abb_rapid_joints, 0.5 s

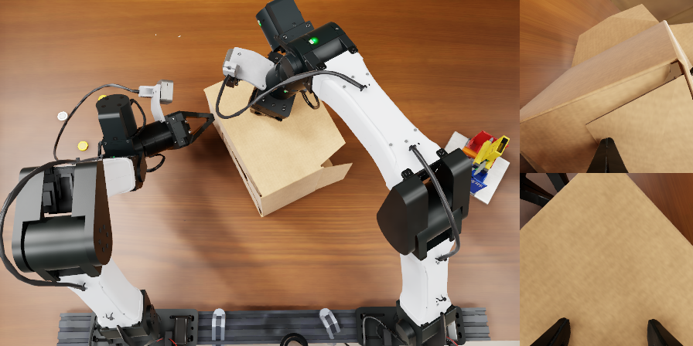R joints 30 123 116 -64 -14 -42, 405 29 160, 15 37 -92, 95 -30 3, 49. L joints 6 109 42 34 62 -31, 396 134 95, 47 -85 -26, -30 -43 85, 0. Camera 29 37 896, 30 -1 -95, -1 -100 0
T_ROB_R: MoveAbsJ [29.6,122.6,115.8,-64.0,-13.7,-41.8], vmax, fine, tool0;
T_ROB_R: g_MoveTo 48.5;
T_ROB_L: MoveAbsJ [5.6,109.1,41.8,34.0,61.5,-31.3], vmax, fine, tool0;
T_ROB_L: g_MoveTo 0.0;

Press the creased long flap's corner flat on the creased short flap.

T_ROB_R: MoveAbsJ [30.0,123.9,115.6,-64.7,-14.1,-42.2], vmax, fine, tool0;
T_ROB_R: g_MoveTo 49.1;
T_ROB_L: MoveAbsJ [3.9,110.6,44.4,33.7,59.9,-31.8], vmax, fine, tool0;
